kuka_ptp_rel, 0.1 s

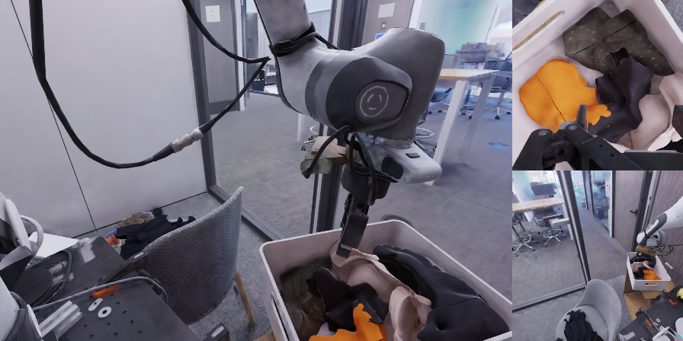R joints -12 19 -7 -131 11 143 41, 480 -145 222, -7 13 -99, 93 36 -2, 82. Camera 96 -289 545, 65 63 -42, 68 -73 -3

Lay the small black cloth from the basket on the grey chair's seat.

PTP_REL {A1 -0.05, A2 -0.04, A3 0.01, A4 0.00, A5 0.12, A6 -0.12, A7 -0.18}
GRIP(81.8)
